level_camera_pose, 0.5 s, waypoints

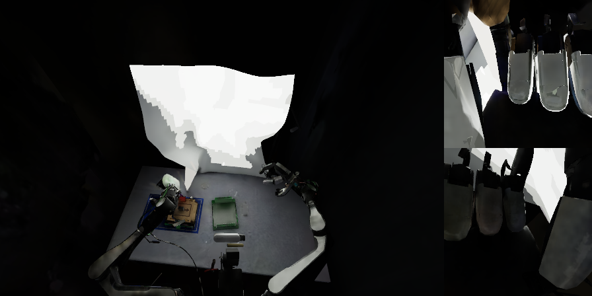R 232 940 579, -91 -35 -24, 25 -1 -97, 40, tips 43 105 70, 46 39 77, 26 76 6, 41 75 -7, 54 72 -21. L -296 963 479, 2 100 -1, 3 1 100, 18, tips 43 -93 68, 44 -48 68, 25 -71 7, 30 -78 -18, 50 -69 -22. Camera 1209, 0 77 64, 100 -1 0
R558735395409465476525499403040t500500500i500500500m500500500r500500500l500500500 L426741370502600499503501600018t500500500i500500500m500500500r500500500l500500500

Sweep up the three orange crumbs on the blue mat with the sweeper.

R558735395409465476525499403045 L435741369503600498505502600000
